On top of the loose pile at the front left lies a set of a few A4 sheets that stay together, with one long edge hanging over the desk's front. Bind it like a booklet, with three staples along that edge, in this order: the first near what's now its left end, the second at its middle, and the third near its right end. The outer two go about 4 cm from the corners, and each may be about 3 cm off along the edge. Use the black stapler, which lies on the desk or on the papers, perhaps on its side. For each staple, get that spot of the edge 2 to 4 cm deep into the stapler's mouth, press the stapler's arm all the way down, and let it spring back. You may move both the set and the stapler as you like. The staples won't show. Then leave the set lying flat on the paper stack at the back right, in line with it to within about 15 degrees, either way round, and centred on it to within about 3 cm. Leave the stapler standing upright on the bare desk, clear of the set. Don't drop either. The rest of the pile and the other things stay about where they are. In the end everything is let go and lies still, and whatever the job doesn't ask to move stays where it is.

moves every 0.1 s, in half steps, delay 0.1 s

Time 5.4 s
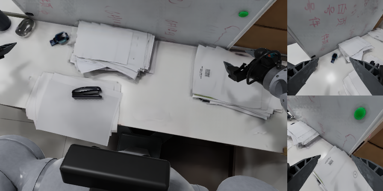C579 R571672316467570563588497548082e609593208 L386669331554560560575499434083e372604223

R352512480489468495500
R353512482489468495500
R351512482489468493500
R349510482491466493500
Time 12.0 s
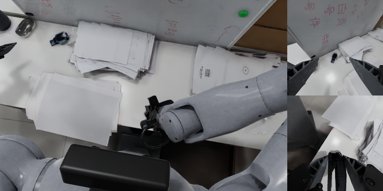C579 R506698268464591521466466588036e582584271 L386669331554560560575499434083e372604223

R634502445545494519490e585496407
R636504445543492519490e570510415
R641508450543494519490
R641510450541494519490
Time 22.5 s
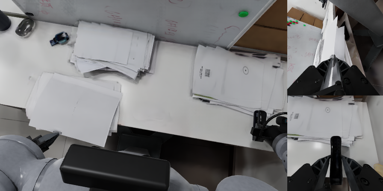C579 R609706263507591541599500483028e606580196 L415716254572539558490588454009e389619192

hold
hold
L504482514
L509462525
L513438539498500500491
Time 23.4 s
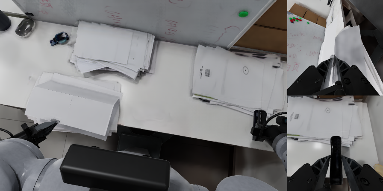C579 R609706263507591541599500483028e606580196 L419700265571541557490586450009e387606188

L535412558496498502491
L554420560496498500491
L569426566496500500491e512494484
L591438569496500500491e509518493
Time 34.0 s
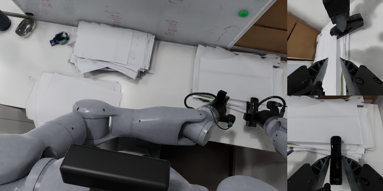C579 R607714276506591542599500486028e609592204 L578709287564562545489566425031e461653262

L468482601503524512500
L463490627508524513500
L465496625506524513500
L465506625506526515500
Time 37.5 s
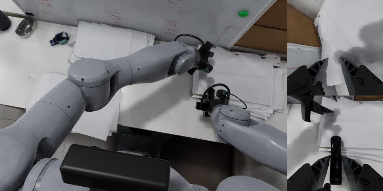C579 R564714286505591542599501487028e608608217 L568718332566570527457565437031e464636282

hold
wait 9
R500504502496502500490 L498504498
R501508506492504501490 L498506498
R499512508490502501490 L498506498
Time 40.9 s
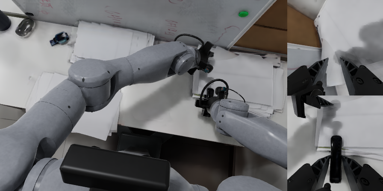C579 R565716286505594534599500485028e607609219 L568718332566570527457565437031e465636282

R573492487 L496506499
R593496487 L496506499
R593496485 L496506499
R591496485 L496506499
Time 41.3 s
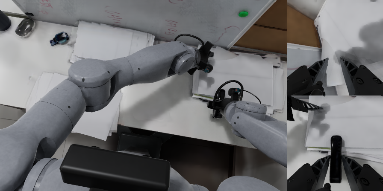C579 R577715284504594534599501486028e609603214 L568718332566570527457565437031e465636282

R591496485 L496506499
R565502490494502499490 L496506499
R540508495490502499490 L496506499
R513510504490502501490 L496506499
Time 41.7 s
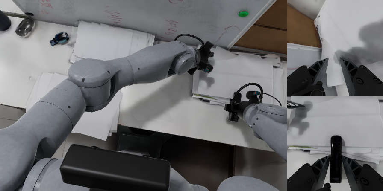C579 R591715282505595531599500485028e609598210 L568718332566570527457565437031e465636282

R502512504488500501490 L496506499
R500510504492500501490 L496506499
R500506504 L496506499
R500504502 L496506499
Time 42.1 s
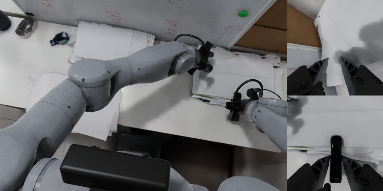C579 R592717282504597525599500485028e609600212 L568718332566570527457565437031e465636282

R500504502 L496506499
R500504502 L496506499
L496506499
L496506499
L496506499
L496506499
L496506499
L496506499
L496506499
L496506499
L496506499
L496506499
L496506499
L496506499
R506492499510500499490 L496506499
R510480497520500498490 L496506499
R540484483512500499490 L496506499
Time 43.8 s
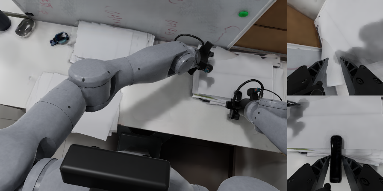C579 R592716284505595531599500485028e609600212 L568718332566570527457565437031e465636282

R570496475 L496506499
R590498481 L496506499
R589498483 L496506499
R589496483 L496506499
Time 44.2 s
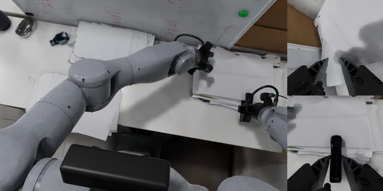C579 R604715280504594534599501486028e609595207 L568718332566570527457565437030e465636282

R589496485 L496506499
R563502490496502499490 L496506499
R538506497492502499490 L496506499
R509510505488500503490 L496506499
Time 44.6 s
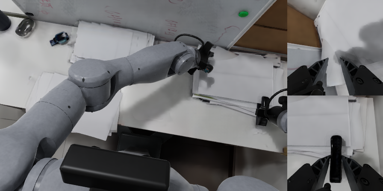C579 R618715277505595531599500485028e609594207 L568718332566570527457565437030e465636282

R503512506488500503490 L496506499
R500510504494500501490 L496506499
R500506504 L496506499
R500504502 L496506499
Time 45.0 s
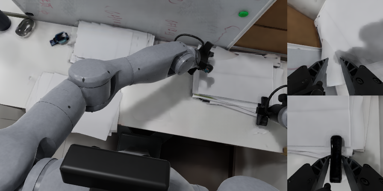C579 R619717278504597525599500485028e609597209 L568718332566570527457565437030e465636282

R500506502 L496506499
R498506502 L496506499
R498504502 L496506499
R498504502 L496506499
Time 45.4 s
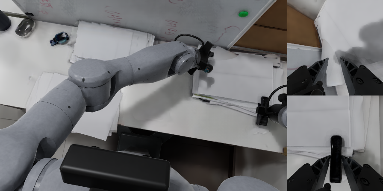C579 R619717278504597525599500485028e609596209 L568718332566570527457565437030e465636282

R498504502 L496506499
R498504502 L496506499
R498504502 L496506499
R498504502 L496506499
R498504502 L496506499
R498504502 L496506499
R498504502 L496506499
R498504502 L496506499
R498504502 L496506499
R498504502 L496506499
R498492500510500499490 L496506499
R498480500518500498490 L496506499
R497482474510500499490 L496506499
R494492454 L496506499
R490496437 L496506499
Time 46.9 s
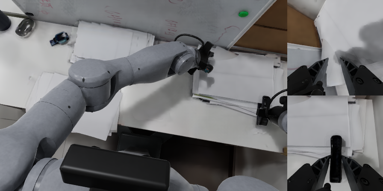C579 R618714277505594533599500485028e609593206 L568718332566570527457565437030e465636282

R485498427 L496506499
R481500442498486500490 L496496499
R480500468498468500490 L496484499
R475498481498452500490 L490470497500500502506
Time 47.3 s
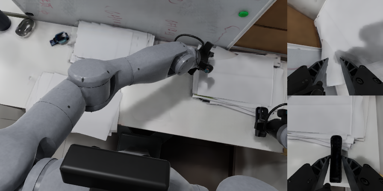C579 R614714266502594533600500494028e608588202 L568718331566570527457564437030e463636282

R471498479498442500490 L488454499500500500506
R469498478500436500490 L465434492502500498516
R467498476500430500490 L440422483504500498514
R467502476500430500490 L423422477502500498520
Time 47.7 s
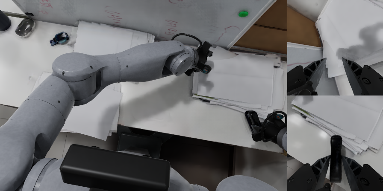C579 R607714262487594531592500539028e608588201 L562711328564572526456563436045e452636286

R469504480500432500490 L423422477502500498514
R472512485498452500490 L427424479504500498519
R477518493500470500490 L429424479503500496513
R479520496500478502490 L439434481501500496515e420486492
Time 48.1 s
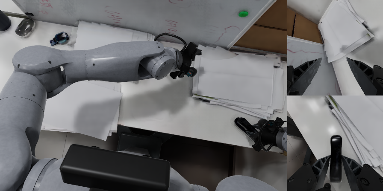C579 R601715259477594523569499573028e608589203 L546698321564572526456563436070e432633289

R485518496498482502490 L448442486502500498509e436488490
R492514497498492500490 L473464495502500498505
R496512500 L493480505
R500508498500500500515 L503488506
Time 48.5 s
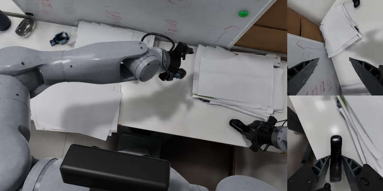C579 R599719258474594520561500579028e609592204 L537691318565572526456563436082e421631287

R502504498500500500515 L503488506
R501500496500500500513 L503488508
L503492506
R501502496 L502494504
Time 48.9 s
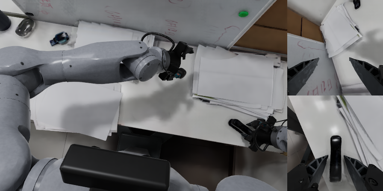C579 R599719259474594521561499580041e609592205 L538690318565571526456563436082e420631288

R501502496 L502496502
L502496502
R500498498498500500515
R500496500498500500515
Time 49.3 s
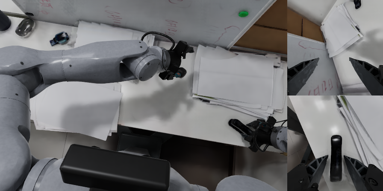C579 R599719258474594520561500579044e609592204 L538689319565571527457564436082e420630288

R500468502500500500519
R500440504502500500512
R512424497502502500516
R519420492500502500511
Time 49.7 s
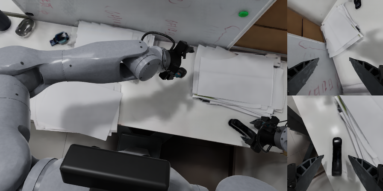C579 R598712258473594520561500580067e608587201 L538689319565571527457564436082e420630288

R534416482500500498513
R541412477502500498508
R530446484502502498505
R514480496
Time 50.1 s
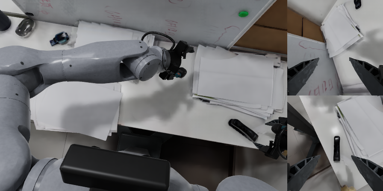C579 R604697254473594520561500579081e605577195 L538689319565571527457564436082e420630288

R498496502
hold
hold
hold
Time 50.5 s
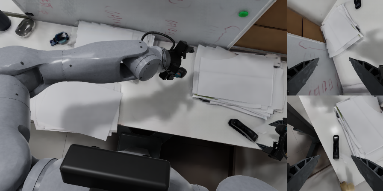C579 R605696253474594520561500579082e604576193 L538689319565571527457564436082e420630288

hold
hold
hold
hold
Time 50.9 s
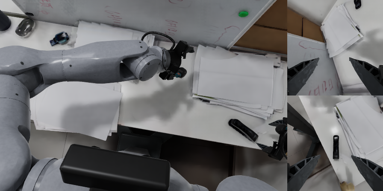C579 R605695254474594520561500579082e604576193 L538689319565571527457564436082e420630288

hold
hold
hold
hold
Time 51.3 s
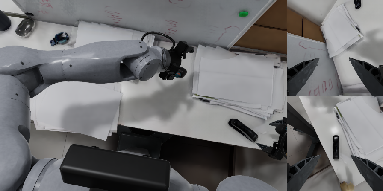C579 R605695254474594520561500579082e604576193 L538689319565571527457564436082e420630288

done
